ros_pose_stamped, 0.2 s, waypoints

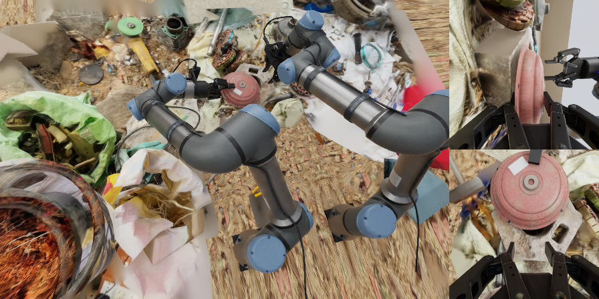R 680 -28 103, -4 25 -97, 99 15 0, 55. L 665 142 68, -3 -98 -21, 0 -21 98, 47. Camera 143 426 1051, 25 -18 -95, -24 -96 12
right_pose: {position: {x: 0.6798, y: -0.0280, z: 0.1027}, orientation: {x: -0.645, y: -0.753, z: -0.083, w: 0.097}}
right_gripper: {position: 0.0545}
left_pose: {position: {x: 0.6649, y: 0.1420, z: 0.0683}, orientation: {x: 0.777, y: -0.009, z: -0.014, w: 0.629}}
left_gripper: {position: 0.0472}

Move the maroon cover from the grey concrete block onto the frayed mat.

right_pose: {position: {x: 0.6780, y: -0.0796, z: 0.1352}, orientation: {x: -0.658, y: -0.743, z: -0.085, w: 0.085}}
right_gripper: {position: 0.0539}
left_pose: {position: {x: 0.6647, y: 0.1423, z: 0.0911}, orientation: {x: 0.777, y: -0.011, z: -0.013, w: 0.629}}
left_gripper: {position: 0.0072}
